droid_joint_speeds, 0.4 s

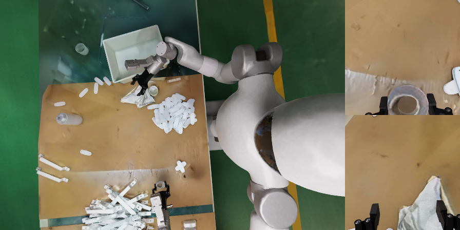R joints -2 11 20 -112 -9 55 58, 466 -242 200, 70 48 -53, 43 -87 -22, 71. L joints -88 75 115 -90 -45 2 -55, 376 292 158, 10 -60 -79, -98 -20 3, 49. Camera 287 -31 994, 0 -7 -100, -100 7 0

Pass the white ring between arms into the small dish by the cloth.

[0.07, -0.03, -0.06, 0.11, 0.10, 0.05, 0.13, 0.00, 0.07, -0.04, -0.06, -0.01, -0.29, -0.21, 0.01, 0.39]
